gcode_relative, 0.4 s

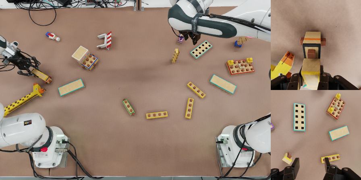R 482 -264 267, -13 -40 -91, -74 -57 36, 56. L 394 655 62, -25 -43 -87, 87 -49 -1, 32. Camera -89 23 1038, 35 1 -94, 0 -100 -1

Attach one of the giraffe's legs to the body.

T1 G91 G1 X4.5 Y-5.8 Z-1.3 A8.1 B10.3 C-8.9 S55.4
T2 G91 G1 X0.0 Y0.0 Z0.0 A0.0 B0.0 C0.0 S0.3
